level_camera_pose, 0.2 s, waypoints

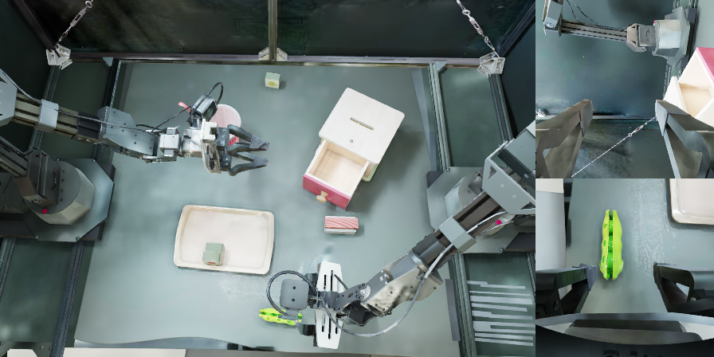R 57 890 86, -51 86 4, 11 2 99, 56. L -18 720 348, 100 2 -4, -2 100 -1, 56. Camera 955, -1 92 38, 100 1 0
R514723271449586504511502599056 L495680337600502496498600499056

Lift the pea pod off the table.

R511730267450586506512500599056 L495680337600502496498600498056
